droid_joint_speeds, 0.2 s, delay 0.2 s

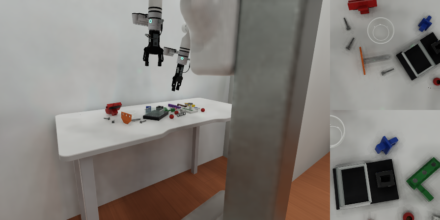R joints 59 97 -127 -97 53 89 52, 331 -66 158, 19 10 -98, 40 -92 -1, 46. L joints -95 -51 -26 -116 -107 68 95, 252 137 292, 8 0 -100, 0 -100 0, 62. Camera -428 576 273, 78 -58 -24, -60 -80 0

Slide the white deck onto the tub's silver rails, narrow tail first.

[0.00, 0.14, -0.13, 0.19, -0.14, -0.23, -0.16, 0.27, 0.00, 0.00, 0.00, 0.00, 0.00, 0.00, 0.00, 0.00]
